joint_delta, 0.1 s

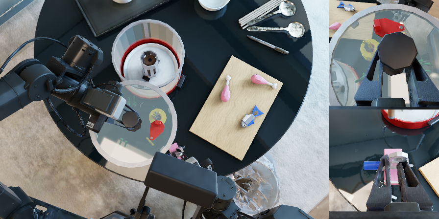R joints 59 100 -20 -73 -15 -21, 261 -11 156, 55 69 -47, 78 -63 -2, 9. L joints -23 81 -82 46 -42 69, 292 118 293, -8 -82 -57, -100 9 1, 26. Camera 239 19 960, 15 6 -99, 34 -94 0

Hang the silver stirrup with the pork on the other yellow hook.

R510484502499547469495 L500500500500500500474
